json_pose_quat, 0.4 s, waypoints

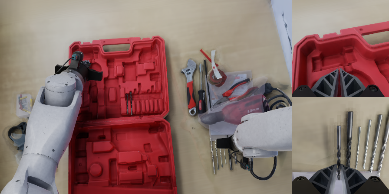R 320 -305 24, 16 -3 -99, 16 99 0, 4. L 665 88 32, 69 -26 -68, -35 -94 0, 2. Camera 110 4 1101, 36 -7 -93, -19 -98 0
{"right": {"position": [0.320, -0.305, 0.024], "rotation": [0.081, 0.081, 0.993, -0.008], "gripper": 0.004}, "left": {"position": [0.665, 0.088, 0.032], "rotation": [0.070, 0.902, -0.163, 0.395], "gripper": 0.002}}

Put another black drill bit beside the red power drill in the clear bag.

{"right": {"position": [0.319, -0.304, 0.015], "rotation": [0.081, 0.084, 0.993, -0.006], "gripper": 0.019}, "left": {"position": [0.657, 0.093, 0.020], "rotation": [0.068, 0.904, -0.161, 0.390]}}
